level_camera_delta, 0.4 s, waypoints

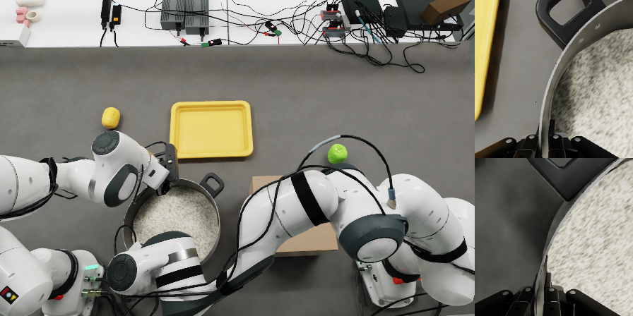R -165 948 23, 13 99 2, -14 0 99, 9. L -211 945 313, 24 97 3, 15 -1 -99, 9. Camera 1052, 2 92 40, 100 -2 0

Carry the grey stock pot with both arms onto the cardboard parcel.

R497467499500500501491 L506469504502500498491
